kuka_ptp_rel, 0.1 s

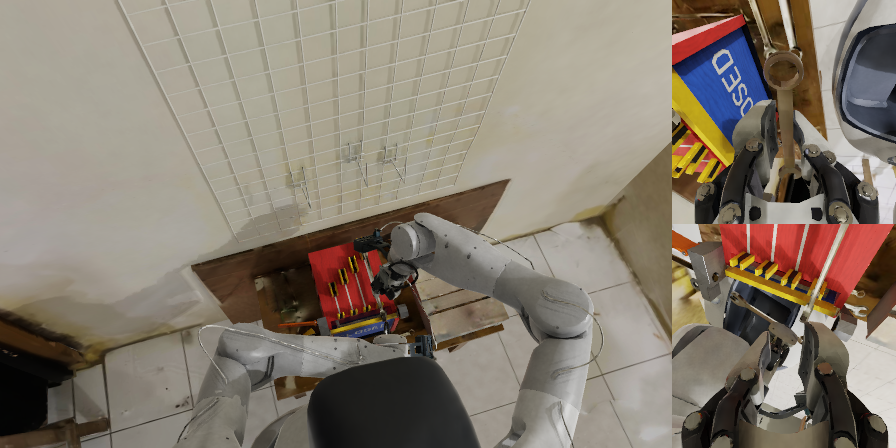R joints -2 -64 -23 -77 32 16 67, 406 -60 264, -22 28 -93, 42 -84 -35, 25. L joints 41 -90 8 -84 52 4 -77, 277 -69 142, 21 -1 -98, -98 -5 -21, 12. Camera 54 43 1481, 41 1 -91, 0 -100 -1

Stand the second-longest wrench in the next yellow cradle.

R: GRIP(25.1)
L: PTP_REL {A1 -1.55, A2 1.44, A3 0.28, A4 -3.94, A5 1.77, A6 -0.04, A7 0.53}
L: GRIP(0.0)
